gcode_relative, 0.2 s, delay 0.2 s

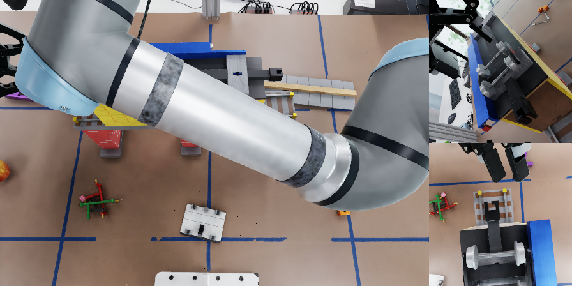R 521 162 380, 3 5 -100, 100 -7 2, 85. L 528 306 347, 32 -77 -56, -66 24 -71, 36. Camera 188 -17 806, 35 -1 -94, -1 -100 1

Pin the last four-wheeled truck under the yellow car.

T1 G91 G1 X14.6 Y-56.1 Z13.6 A4.7 B-2.3 C-7.6 S44.9
T2 G91 G1 X0.0 Y0.0 Z0.0 A0.0 B0.0 C0.0 S35.5
